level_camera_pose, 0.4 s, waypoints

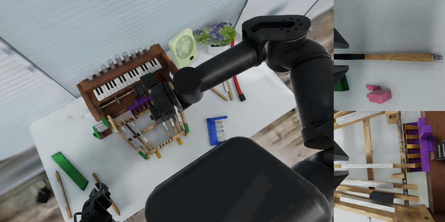R -16 705 195, 1 100 0, 89 -1 45, 15. L -275 798 -79, -32 86 39, -78 0 -62, 27. Camera 848, 0 95 31, 100 0 0
R496676299501600500589499545015 L431700230468586539422500438027

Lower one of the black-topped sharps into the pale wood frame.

R496676299500600500589500545014 L431702231469586539422500438027
